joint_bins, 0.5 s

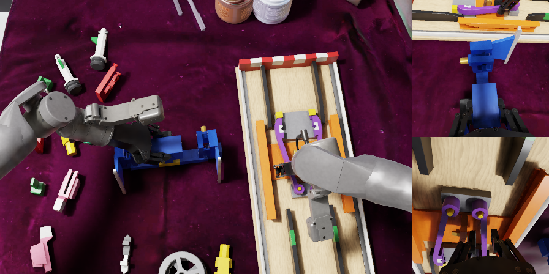R joints 80 42 -111 -97 -54 -32 43, 427 -143 41, 24 9 -97, -33 94 0, 23. L joints -76 48 106 -79 -57 9 -45, 445 115 78, 5 -71 -71, -98 -18 12, 37. Camera 126 13 1113, 32 2 -95, 6 -100 0

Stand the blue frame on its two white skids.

137 136 130 114 135 123 135 84 118 136 126 115 126 139 126 0
